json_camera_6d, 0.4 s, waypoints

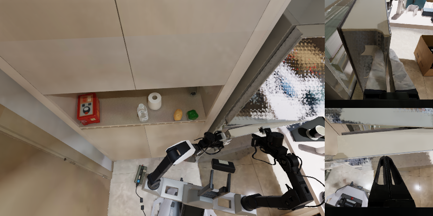R 551 165 970, -9 -33 94, 99 -10 6, 0. L 436 210 1066, 96 -12 24, 23 84 -49, 9. Camera 1311, 0 -51 -86
{"right": {"position": [0.551, 0.165, 0.970], "rotation": [-0.074, -0.938, -0.339, 0.993, -0.099, 0.057], "gripper": 0.000}, "left": {"position": [0.436, 0.210, 1.066], "rotation": [0.143, -0.529, -0.836, 0.227, 0.840, -0.492], "gripper": 0.009}}

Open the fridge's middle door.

{"right": {"position": [0.551, 0.165, 0.970], "rotation": [-0.074, -0.938, -0.339, 0.993, -0.099, 0.057], "gripper": 0.000}, "left": {"position": [0.456, 0.261, 1.037], "rotation": [0.141, -0.542, -0.829, 0.323, 0.816, -0.479], "gripper": 0.000}}
